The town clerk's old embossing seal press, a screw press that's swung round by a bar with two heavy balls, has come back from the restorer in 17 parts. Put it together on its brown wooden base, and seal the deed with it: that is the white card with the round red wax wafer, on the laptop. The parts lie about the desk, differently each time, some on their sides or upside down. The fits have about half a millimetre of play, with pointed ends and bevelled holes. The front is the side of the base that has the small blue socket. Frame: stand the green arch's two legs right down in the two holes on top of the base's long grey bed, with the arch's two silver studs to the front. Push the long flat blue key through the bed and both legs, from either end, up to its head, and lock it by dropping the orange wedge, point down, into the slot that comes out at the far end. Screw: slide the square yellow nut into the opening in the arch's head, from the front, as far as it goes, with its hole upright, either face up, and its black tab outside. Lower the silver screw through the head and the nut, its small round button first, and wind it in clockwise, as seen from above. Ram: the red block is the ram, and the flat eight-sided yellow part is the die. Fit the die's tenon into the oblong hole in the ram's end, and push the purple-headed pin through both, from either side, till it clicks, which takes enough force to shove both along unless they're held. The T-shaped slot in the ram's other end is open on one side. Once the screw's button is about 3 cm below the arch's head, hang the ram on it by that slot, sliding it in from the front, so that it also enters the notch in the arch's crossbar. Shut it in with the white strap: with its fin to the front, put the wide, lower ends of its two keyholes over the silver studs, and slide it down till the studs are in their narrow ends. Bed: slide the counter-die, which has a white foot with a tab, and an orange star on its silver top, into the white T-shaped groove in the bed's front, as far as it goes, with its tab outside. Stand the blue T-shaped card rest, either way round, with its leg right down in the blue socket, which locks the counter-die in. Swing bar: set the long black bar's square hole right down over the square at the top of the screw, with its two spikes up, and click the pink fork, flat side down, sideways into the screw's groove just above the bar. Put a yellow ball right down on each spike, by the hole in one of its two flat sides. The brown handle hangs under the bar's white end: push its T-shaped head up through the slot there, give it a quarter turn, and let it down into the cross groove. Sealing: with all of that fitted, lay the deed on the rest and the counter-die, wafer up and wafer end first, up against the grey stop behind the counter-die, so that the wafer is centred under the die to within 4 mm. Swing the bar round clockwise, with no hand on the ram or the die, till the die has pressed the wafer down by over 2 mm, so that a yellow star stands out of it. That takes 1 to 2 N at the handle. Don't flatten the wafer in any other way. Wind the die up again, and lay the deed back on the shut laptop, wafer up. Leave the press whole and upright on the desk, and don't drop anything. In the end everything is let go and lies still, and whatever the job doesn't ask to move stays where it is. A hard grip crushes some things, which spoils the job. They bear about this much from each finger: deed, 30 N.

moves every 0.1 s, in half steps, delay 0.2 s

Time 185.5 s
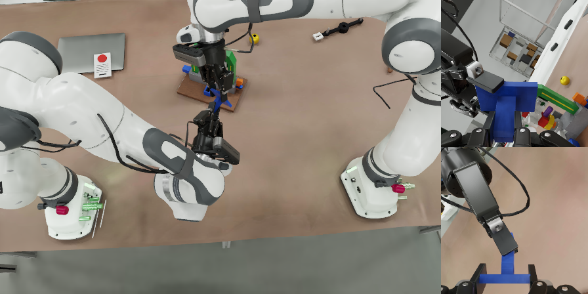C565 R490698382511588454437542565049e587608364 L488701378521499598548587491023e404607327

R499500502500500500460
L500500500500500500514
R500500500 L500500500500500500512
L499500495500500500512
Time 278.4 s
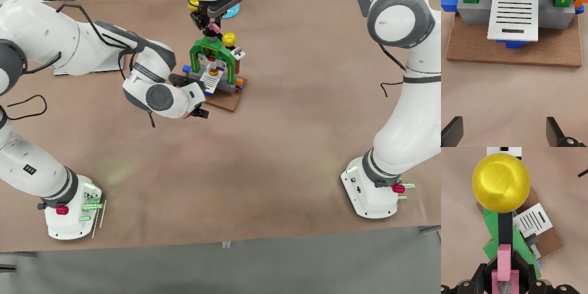C565 R484691445500600500421501438047e589620386 L465743398515589543594500467088e383601346

R498502499499500502460
hold
hold
hold
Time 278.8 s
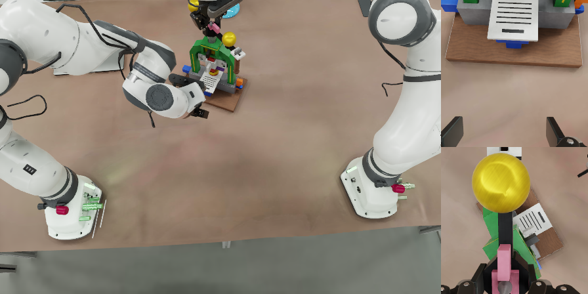C565 R484691445500600500421500438047e589621387 L465743398515589543594500467088e383601346

R500502500500524500490
R500502500500546500490
R500504500500576500490
R500504500500600500490
R498504499502604501490
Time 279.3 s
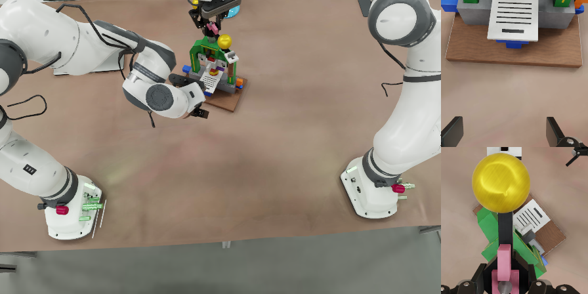C565 R484691445500600500412500453047e589621387 L465743398515589543594500467088e383601346

R500504500500604500490
R500504500500604500490
R499504502500604500490
R498504499501606498490
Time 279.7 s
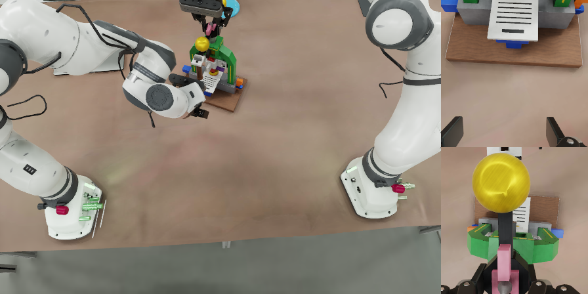C565 R484692445500600500405500530047e588619385 L465743398515589543594500467088e383601346

R500504500500606500490
R499504502502606501490
R499504502502604501490
R500504500501604498490
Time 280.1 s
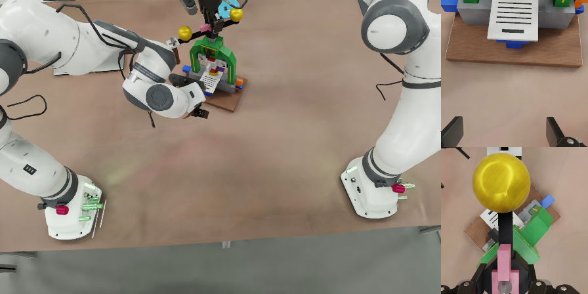C565 R484692445500600500456500590047e586619382 L465743398515589543594500467088e383601346

R500504500500604500490
R500504500500604500490
R500504500502604501490
R500502500501604498490
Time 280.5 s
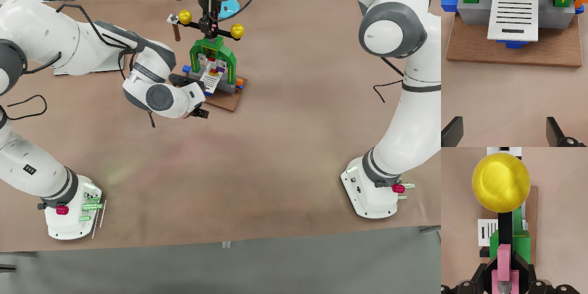C565 R484693445500600500545500589047e585618380 L465743398515589543594500467088e383601346

R500502500501606498490
R502504501500606500490
R501504498500606500490
R501504498500606500490
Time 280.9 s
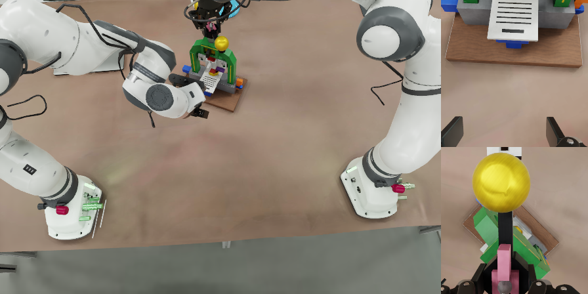C565 R484693445500600500596500529047e584617377 L465743398515589543594500467088e383601346

R501504498501606498490
R501504498500582500490
R501502498500560500490
R501502498500542500490
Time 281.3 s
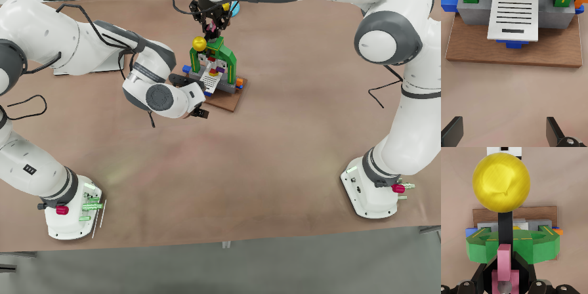C565 R484694445500600500589500454047e583616375 L465743398515589543594500467088e383601346

R499502497500528500490
R501502498500524500490
R501502498498524499490
R499502497498526499490
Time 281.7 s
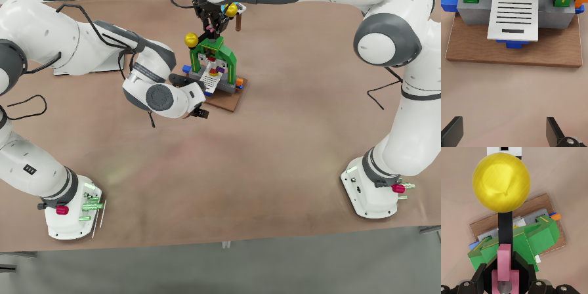C565 R484694445500600500571500429047e582616374 L465743398515589543594500467088e383601346

R500500500500500500490
R500500500500500500490
R500500500500506500490
hold
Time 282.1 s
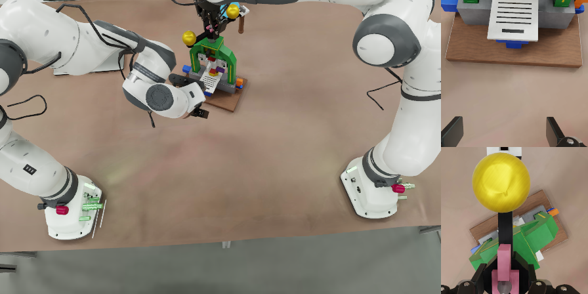C565 R484694445500600500564500423047e582616374 L465743398515589543594500467088e383601346

hold
hold
R501502498500476500490
R502504497499454497490
R503504499499426497490
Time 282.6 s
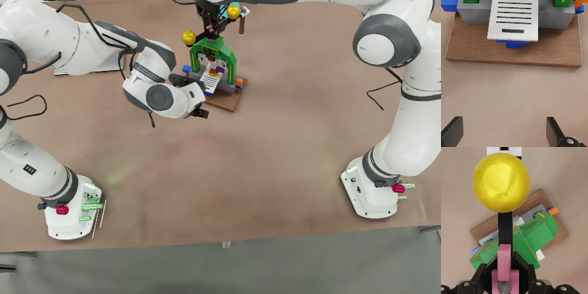C565 R484694445500600500565500424047e582616374 L465743398515589543594500467088e383601346

R503502499498402499490
R504502500498396499490
R504500500498396499490
R503500499498396499490
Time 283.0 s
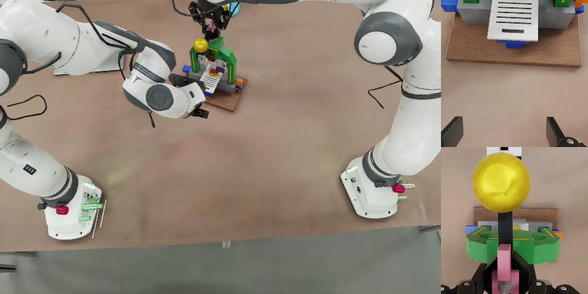C565 R484694445500600501594500466047e583616375 L465743398515589543594500467088e383601346

R503500502498398499490
R503500502498396499490
R502502501499396497490
R502502501499396497490
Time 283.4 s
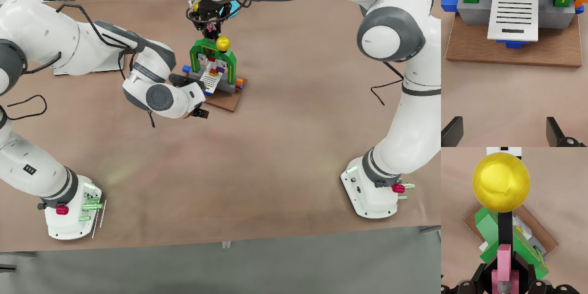C565 R484693445500600500590500544047e584617377 L465743398515589543594500467088e383601346

R501502503498396499490
R501502503498396499490
R501502503500398500490
R501502503500398500490
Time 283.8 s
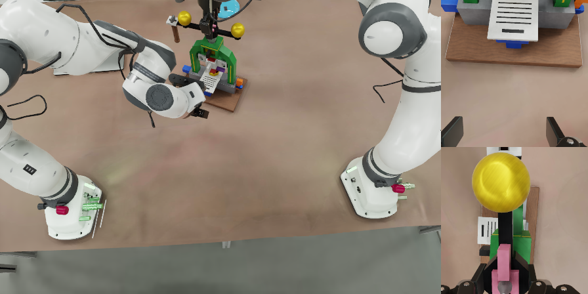C565 R484693445501600500531499595047e585618380 L465743398515589543594500467088e383601346

R501502503498396499490
R501502503498396499490
R501502503498396499490
R501502503498396499490
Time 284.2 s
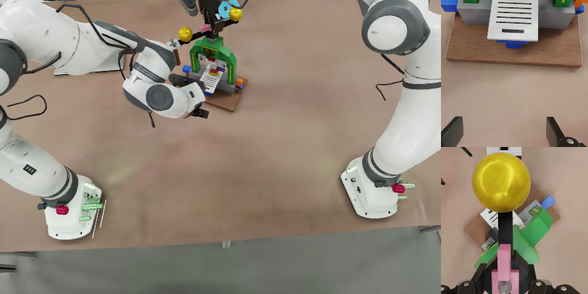C565 R484692445501600501444500583047e586618382 L465743398515589543594500467088e383601346

R501502503498396499490
R501502503498398499490
R500502500497398501490
R500502500497396501490
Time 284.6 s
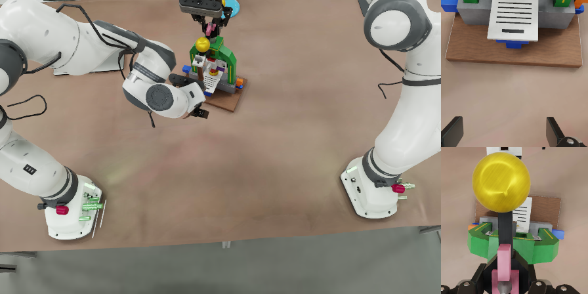C565 R484692445501600501402501518047e587620385 L465743398515589543594500467088e383601346

R502502501498396499490
R500502500500420500490
R501502498500444500490
R501502498497472501490
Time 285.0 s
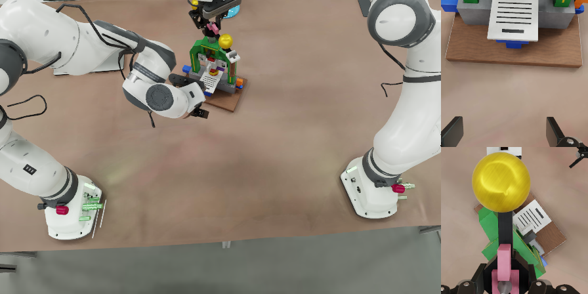C565 R484691445500600501417501445047e589620387 L465743398515589543594500467088e383601346

R503504499497494501490
hold
R501504498
R501504498
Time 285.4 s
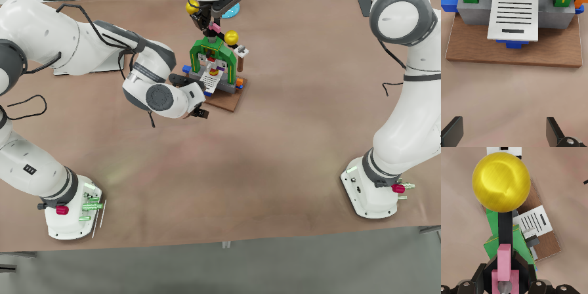C565 R484691445500600500428500430047e590621388 L465743398515589543594500467088e383601346

R501504498
R501504498
R501504498
R501502498500500500515
R500500500500500500515
R500492500500500500515 L504500509
R502482501500500500509 L508498518
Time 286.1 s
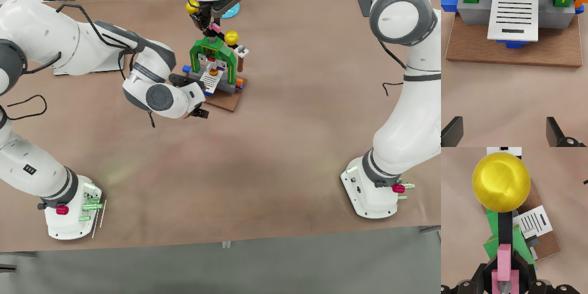C565 R484691445500600500428500430050e590621388 L465743398515589543594500467088e383601346

R502460501e505508512 L518498538
R503448499e502510513 L523500552
R504442505 L526500563
R502446504 L526500563
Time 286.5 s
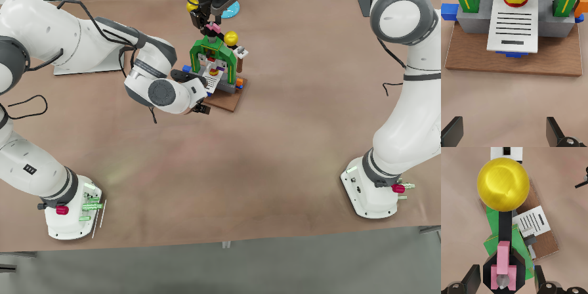C565 R484687444500600501429500430062e590621388 L467742403515589544594500467088e384602349

R500458500 L528500560
R502472501 L530500561
R504490505e501512514 L527506557
R502496504e504512516 L523512552
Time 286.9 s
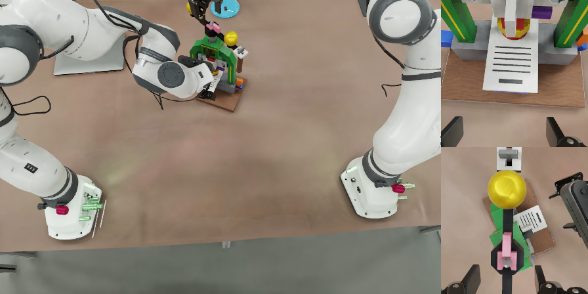C565 R484677444500600500429500430062e589622388 L473741416515589543594500467088e386605356

R502496504 L518526538
R503496502 L512534528
R504494500 L507528516
R503496502 L507518511
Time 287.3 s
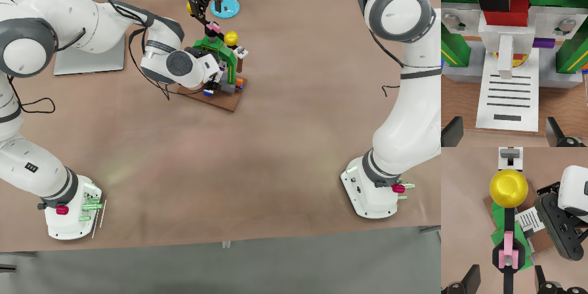C565 R484677445500600500429500430062e589624390 L476743425515589543594500467088e388610363

R503496502e505508512 L507506504501500498484
Re505508512 L503504502500500500484
L503502499500500500488
L502502501
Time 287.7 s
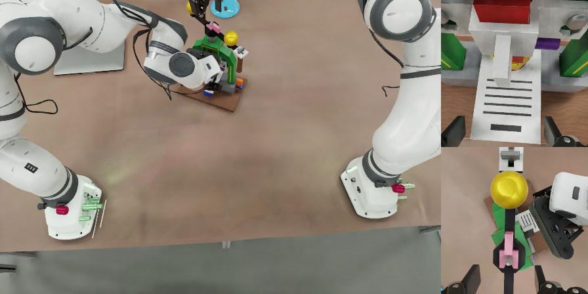C565 R484676445500600501429501430062e589624391 L477747428515589543594500467079e390613366

hold
hold
hold
hold
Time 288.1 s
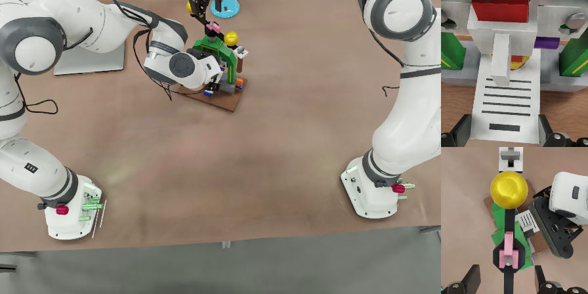C565 R484676445500600500429500430062e589624391 L478747427515589543594500467073e390613366

hold
hold
hold
hold
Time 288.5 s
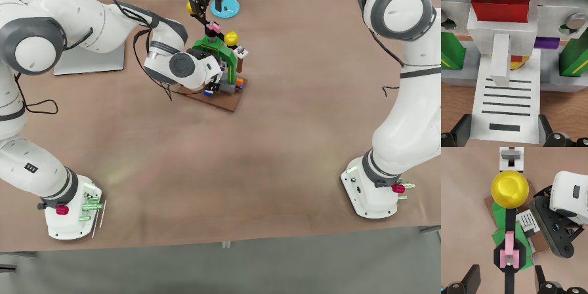C565 R484676445500600500429500430062e589625391 L478747427515589543594500467073e390613366

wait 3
L499500495
L495498488
L488498472
L482496460
L475496447
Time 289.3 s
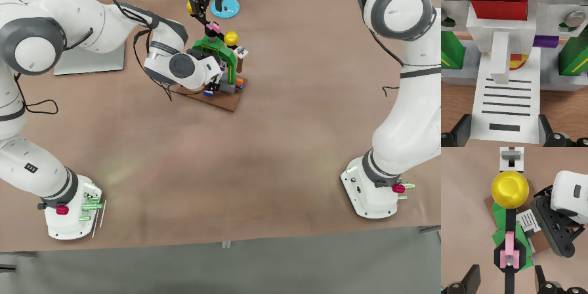C565 R484676445500600500429500430062e589625391 L477747426515589543594500467073e390612365

L476494442
L471492442
L469490445
L457482466500496500500
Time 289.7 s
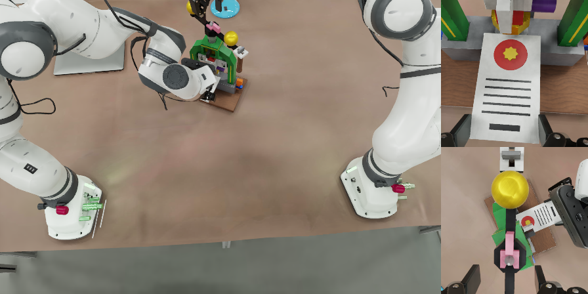C565 R484676445500600500429500430062e589625391 L474747417515589543594500467073e389609361

L447474483500494500500
L427462515500490500500
L410458531500488500500
L396460549500486500500
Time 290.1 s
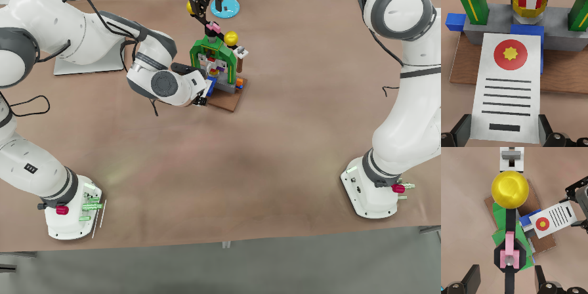C565 R484676445500600500429500430062e589625391 L464743411513589544595500470073e383603352

L393462554498486499500
L389472556498484499500
L388478558500484500500
L387490555500484500500
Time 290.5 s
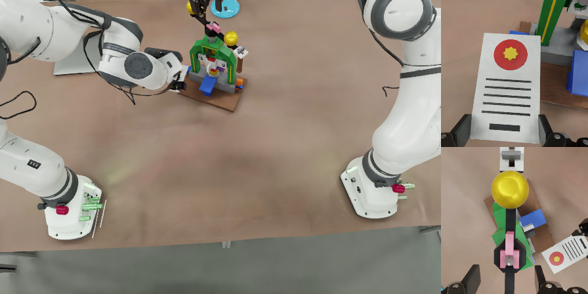C565 R484676445500600500429500430062e589625391 L443735422508589546598500481073e374598344

L389492556501484498500
L385500556501484498500
L385506552500486500500
L389516549498486499500
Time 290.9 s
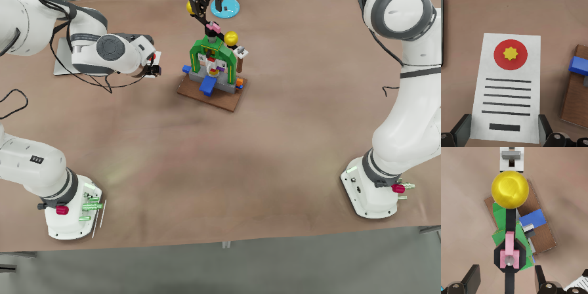C565 R484676445500600500429500430062e589625391 L418733435502588547600500495073e369597342

L389522552498484499500
L389530552501484498500
L393536549503486499500
L398546545501486498500
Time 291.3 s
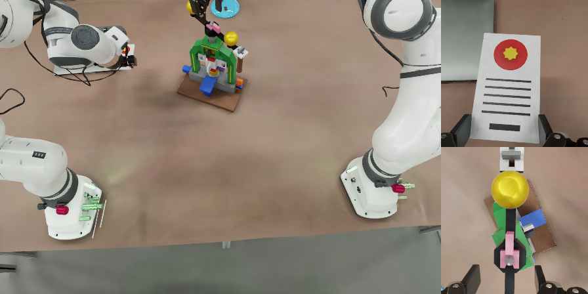C565 R484676445500600500429500430062e589625391 L396735445497589546600500506073e365598347

L402552545501486498500
L424560535501490498500
L443562527501492498500
L470558515
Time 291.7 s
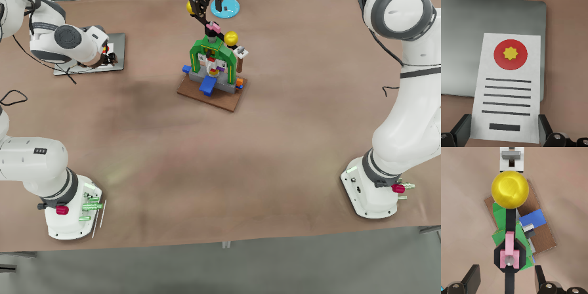C565 R484676445500600500429500430062e589625391 L373745455492588546598500517073e360603360

L482550511500498500500
L495532504
L502520501
L503506499
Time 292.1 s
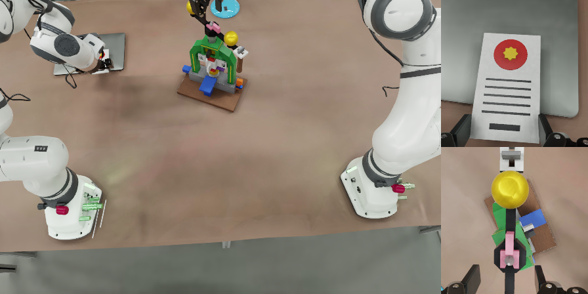C565 R484676445500600500429500430062e589625391 L364759459490588546598500521073e357611373

hold
hold
hold
hold
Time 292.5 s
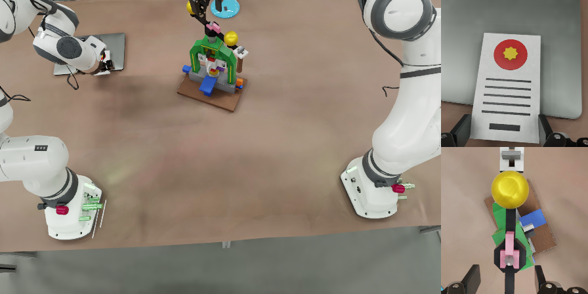C565 R484676445500600500429500430062e589625391 L364760459490588546598500521073e356612375

hold
hold
hold
hold
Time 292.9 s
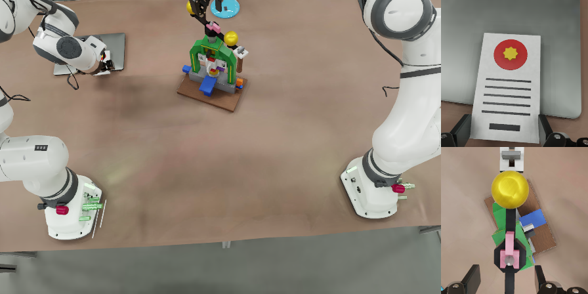C565 R484676445500600500429500430062e589625391 L364760459490588546598500521073e356612375

L498502499
L498506499
L500512500
L500516500
L501514503
L501510503
L500508504
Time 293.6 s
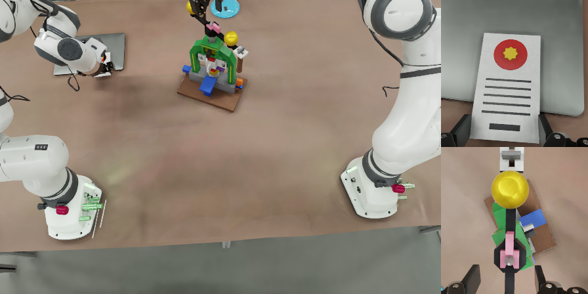C565 R484676445500600500429500430062e589625391 L364762458490588546598500521073e356613376

L499506502
L499504502
hold
hold
